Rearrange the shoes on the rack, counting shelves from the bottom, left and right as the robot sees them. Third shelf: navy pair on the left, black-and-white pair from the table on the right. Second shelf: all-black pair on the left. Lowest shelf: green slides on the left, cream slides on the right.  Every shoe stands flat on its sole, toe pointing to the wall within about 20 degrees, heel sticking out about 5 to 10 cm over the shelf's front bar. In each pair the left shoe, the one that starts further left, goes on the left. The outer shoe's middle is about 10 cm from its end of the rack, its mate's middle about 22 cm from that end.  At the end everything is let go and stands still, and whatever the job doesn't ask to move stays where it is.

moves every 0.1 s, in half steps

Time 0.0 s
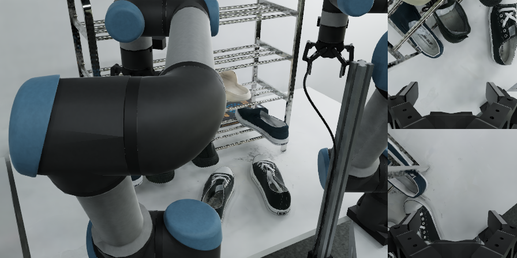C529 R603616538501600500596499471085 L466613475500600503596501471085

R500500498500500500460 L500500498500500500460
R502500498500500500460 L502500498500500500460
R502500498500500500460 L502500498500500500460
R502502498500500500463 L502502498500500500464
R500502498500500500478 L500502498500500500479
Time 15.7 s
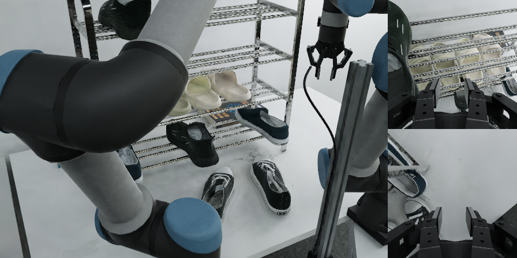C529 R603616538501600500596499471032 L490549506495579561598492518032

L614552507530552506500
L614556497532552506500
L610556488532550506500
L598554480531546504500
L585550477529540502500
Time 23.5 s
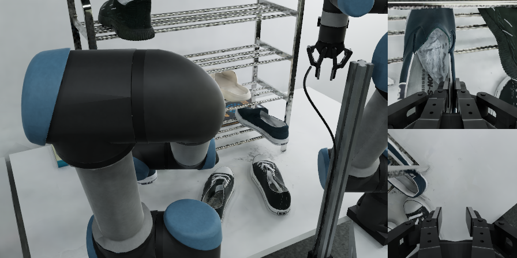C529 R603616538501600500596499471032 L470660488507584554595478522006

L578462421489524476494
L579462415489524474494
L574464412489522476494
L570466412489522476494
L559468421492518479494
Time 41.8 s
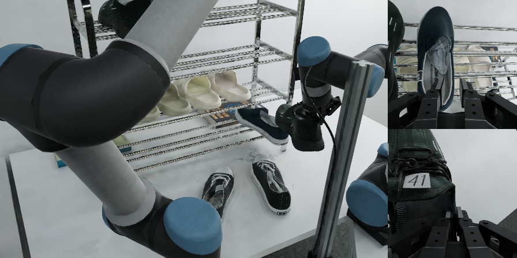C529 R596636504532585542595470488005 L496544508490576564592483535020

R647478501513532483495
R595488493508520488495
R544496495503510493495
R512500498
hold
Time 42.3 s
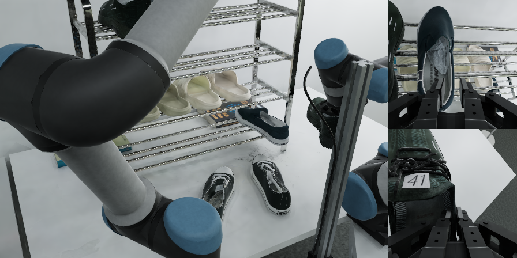C529 R612634503543580541590464475005 L496544508490576564592483535020

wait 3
R497500507
R493502524496498503495
R486502550495498507495
R483502577494498509495
R485500599496496511495
R496496619498494511495
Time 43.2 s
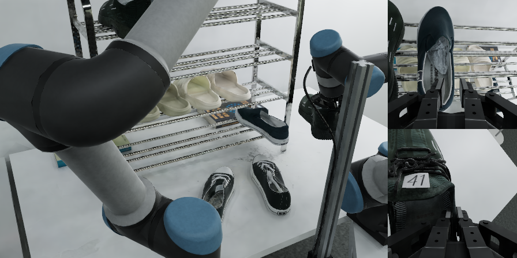C529 R609635515539584539592468478005 L496544508490576564592483535020

R508492631502490512495
R523490634504490509495
R534490628507490507495
R541488612507492503495
R538488588508492500495
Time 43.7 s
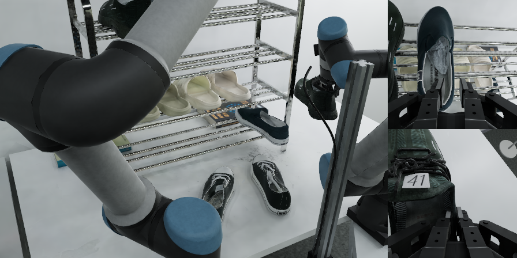C529 R615633545530584545595474484005 L496544508490576564592483535020

R528490556504494499495
R513494526
R504498507
hold
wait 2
L510502490500500498500
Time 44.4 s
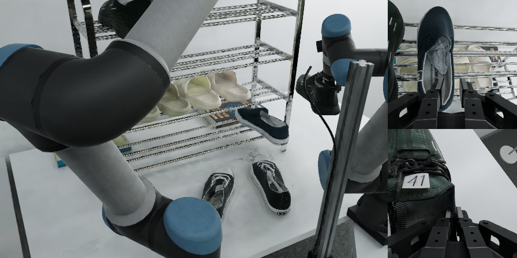C529 R618632550529584546596474486005 L496545508490576564592483535020

L532510467502502491500
L561522437502506481500
L578538413505508473500
L580550400503510467500
L571558400501510467500
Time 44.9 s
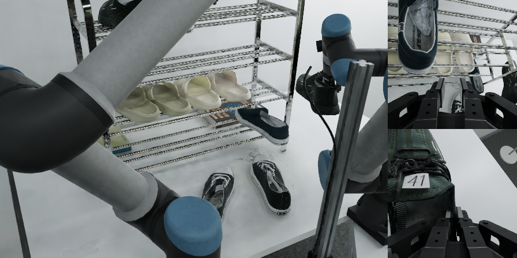C529 R618632550529584546596474486005 L510552492506575566589466530020

L557558411498510468500
L541552432497508474500
L524538458498504482500
L511518482500502492500
L503504495
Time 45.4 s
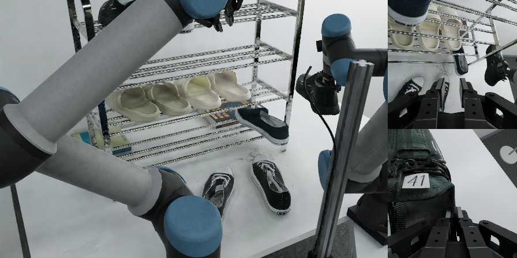C529 R618632550529584546596474486005 L518560481521574564584453526020

L498500500
hold
hold
hold
L498516513499492504500
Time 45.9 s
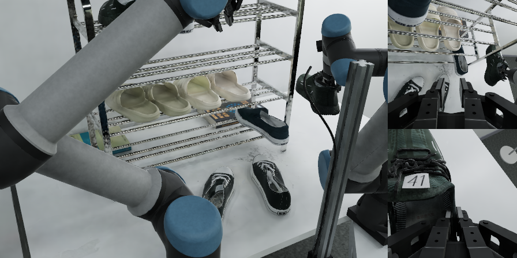C529 R618632550529584546596474486005 L517561481521574564584454526020

L493560544495470515500
L473622587492442532500
L438680617492418549500
L394712622496408560500
L352724604499406566500
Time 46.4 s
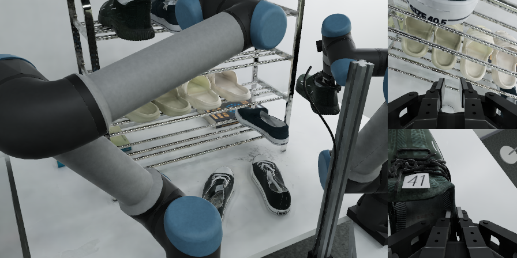C529 R618632550529584546596474486005 L505594501464574557569480569020

L327712572503416567500
L324684538503432563500
L349640512502452551500
L398588498500472533500
L453540497501488514500
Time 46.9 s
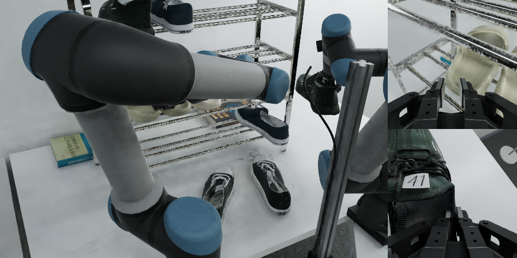C529 R618632550529584546596474486005 L473627508420549533538500592020

L487510498
hold
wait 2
L491508504500500500507
L481514508500500500507
L473518509500500500506
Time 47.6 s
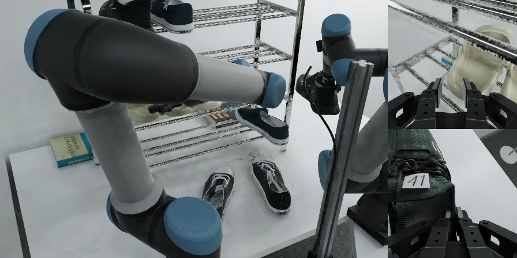C529 R618632550529584546596474486005 L470629509419549533538500593028

L471516510
L473516509
L479514508
L483512506
L483512506
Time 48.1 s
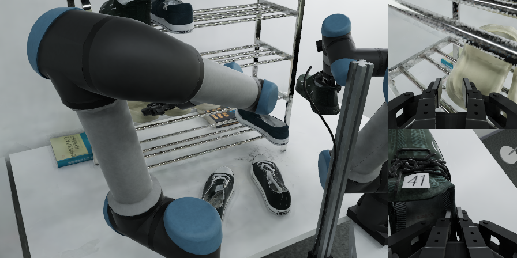C529 R618632550529584546596474486005 L465632511419549533538499593028

L481512506
L483510508
L485510505
L487508505
L487508505
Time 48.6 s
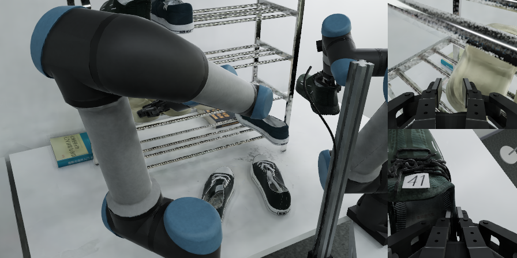C529 R618632550529584546596474486005 L462634512419549533538499593028

L489508504
L491508504
L490508502
L493506504
L492506502
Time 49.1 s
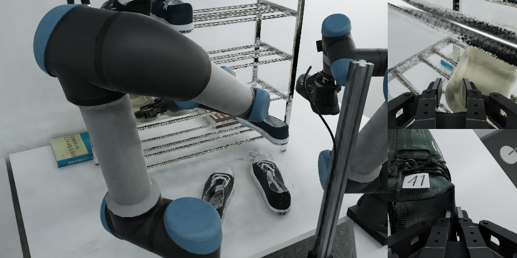C529 R618632550529584546596474486005 L460635513419549533538499593028

L495504503
L492504502
L496502501500500500473
L498502500500500500473
L500502500498500500475
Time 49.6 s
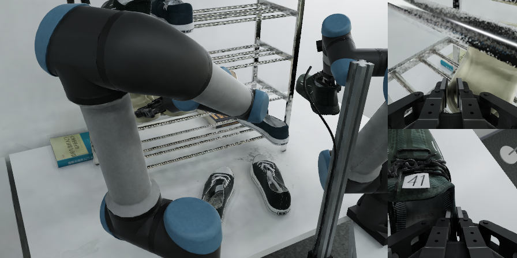C529 R618632550529584546596474486005 L459635513419549533538499593010

L498502500498500500489
L500500500500500500491
L500500500500500500491
L500500500500500500492
hold
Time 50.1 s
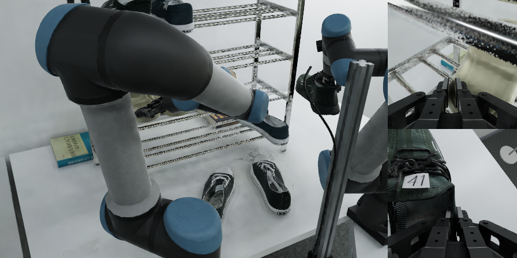C529 R618632550529584546596474486005 L459636513419549533538500593008

hold
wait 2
L500490500
L500480500
L500482500
L500490500
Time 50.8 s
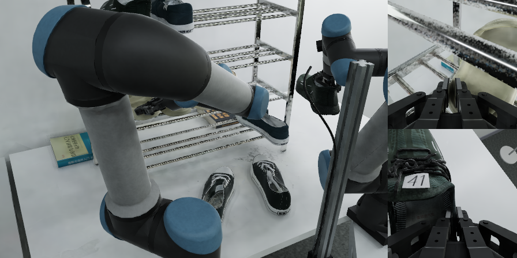C529 R618632550529584546596474486005 L459633513419549533538500593008

hold
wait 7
L504498497
L509492484500500498493
L516486466497500495493
L520480447494502489493
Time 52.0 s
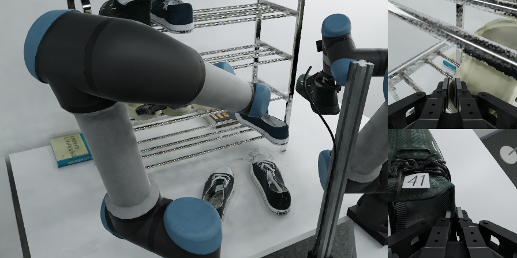C529 R618632550529584546596474486005 L461632509420551532538501593008

L523478432493502487493
L520476418491500487493
L514478407492498489493
L505482403492498489493
L497486407492498491493
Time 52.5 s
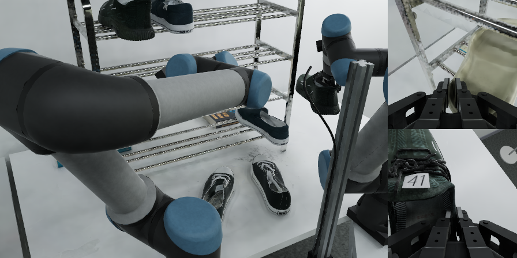C529 R618632550529584546596474486005 L463627490425560528537503593008

L493490418492496491493
L491494435493496495493
L494496458
L496498482
L499500496
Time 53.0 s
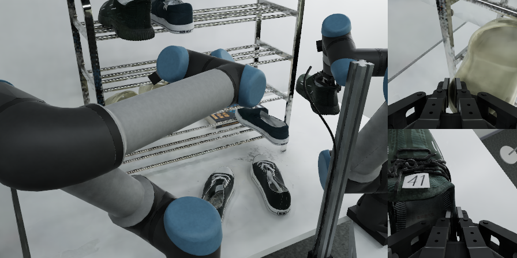C529 R618632550529584546596474486005 L462625479426563525536505593007

hold
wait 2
L518494496497506495493
L558470482486518482493
L601440455475538468493
L621416424463552459493
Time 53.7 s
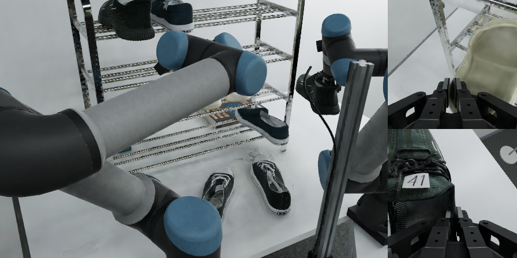C529 R618632550529584546596474486005 L471620476435571526545508589007

L608410398461560457493
L575420395462556463493
L539446421472542475493
L515476462487520488493
L504494491497504496493
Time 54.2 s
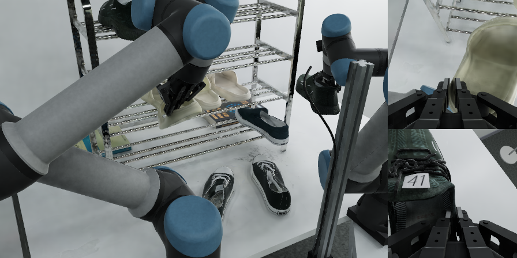C529 R618632550529584546596474486005 L486606457465590525576512564007

hold
hold
hold
hold
L503516505501502504493
L512560520504502509493
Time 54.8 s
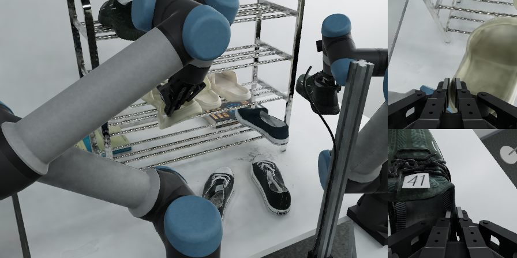C529 R618632550529584546596474486005 L487607458464590525576513564007

L522616536509502516493
L524662546515504522493
L515676544517506523493
L505660534516506519493
L498610521513504512493
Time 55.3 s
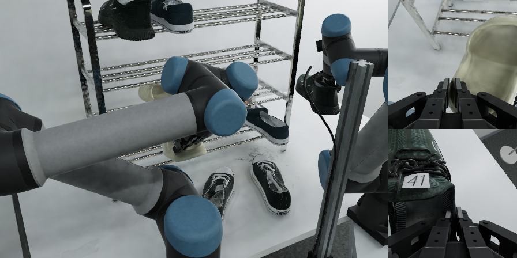C529 R618632550529584546596474486005 L490641466452580536576517563007

L498552509507502505493
L498512502
hold
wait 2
L501502504500498502493
L501508516505496503493
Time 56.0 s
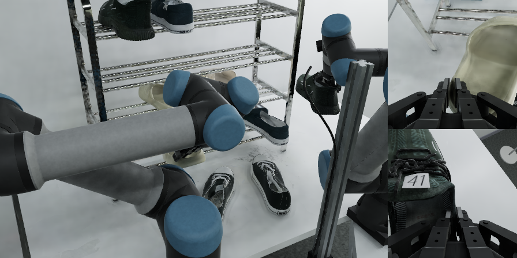C529 R618632550529584546596474486005 L490645467451578538576517563007

L500518531509490506493
L495528546514486507493
L485540556517482511493
L470548563519480514493
L454556564520478516493
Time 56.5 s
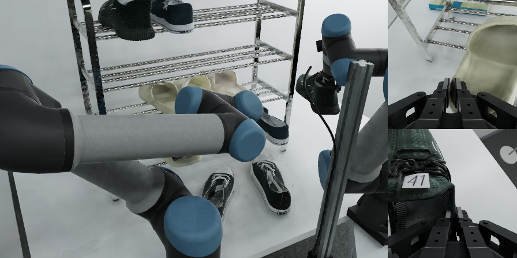C529 R618632550529584546596474486005 L487652479441570540566514574007

L435560560520476518493
L419562551518476519493
L406558538519476521493
L403554524516478519493
L404546509514480518493
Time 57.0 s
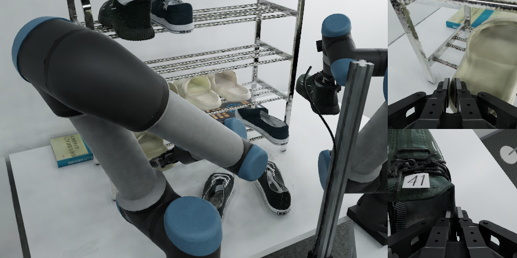C529 R618632550529584546596474486005 L469665489425555537550510586007

L414538501509484516493
L432526496507486513493
L456518495504492509493
L478508494
L493504495
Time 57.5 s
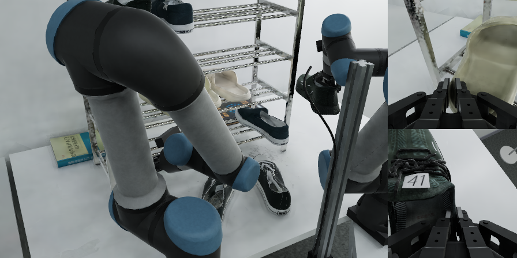C529 R618632550529584546596474486005 L458669488419547534543509590007

hold
hold
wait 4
L498510502496504501493
L499518504492508502493
L498516502493506504514
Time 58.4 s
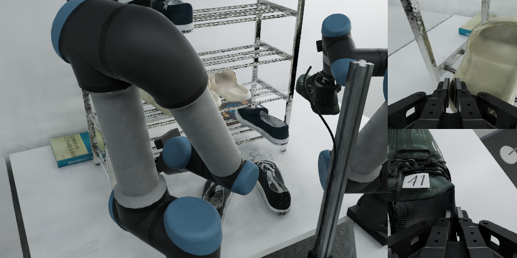C529 R618632550529584546596474486005 L457671488419548535545512588007

L500506500496502503510
L500498500500500500510
hold
hold
hold
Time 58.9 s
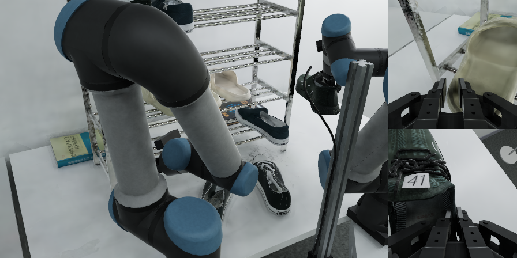C529 R618632550529584546596474486005 L457671488419547535546513588017

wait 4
L506486499
L510472498
L527460491500500500510
L542460483500500500510
L555460479502500500509
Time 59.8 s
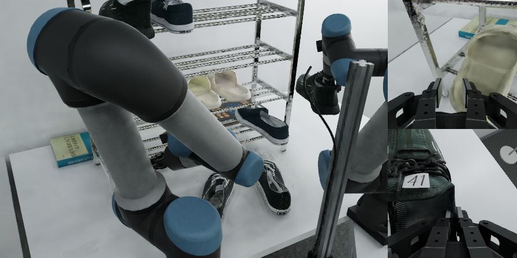C529 R618632550529584546596474486005 L462665486419547535545514588027

L555460479
L534474487
L515488495
hold
hold
L515486513
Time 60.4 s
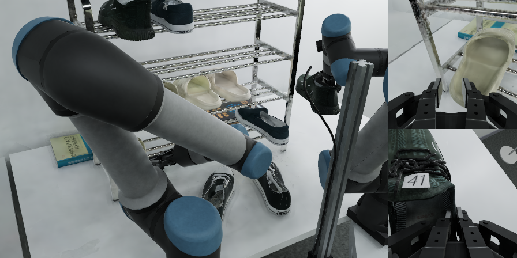C529 R618632550529584546596474486005 L468660484419547535545513588027

L549450551503502495500
L590402600509502492500
L616366638512504489500
L620352647513502491500
L600366631511504492500
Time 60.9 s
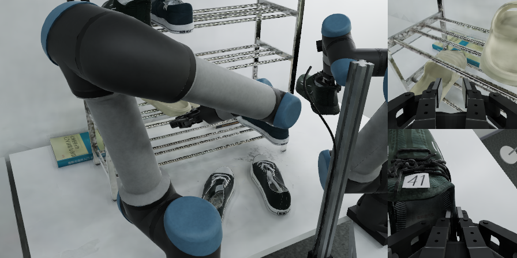C529 R618632550529584546596474486005 L489636509423550540548503588027

L565408589507502494500
L527458541
L506490511
hold
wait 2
L491508506
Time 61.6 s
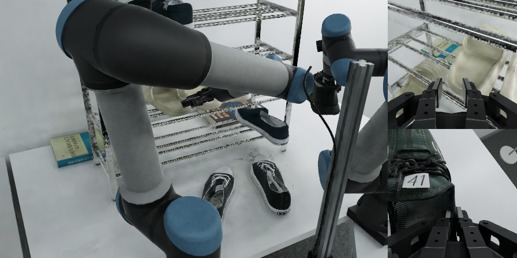C529 R618632550529584546596474486005 L495628517424550542549500587027

L482514510
L474518513
L474518511
L474518511
L477516509
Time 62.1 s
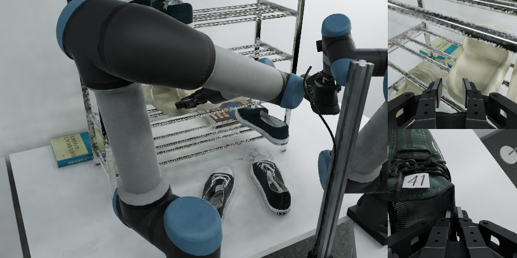C529 R618632550529584546596474486005 L490631520424550542549500587027

L479516508
L481514508
L481516508
L483514508
L485514507
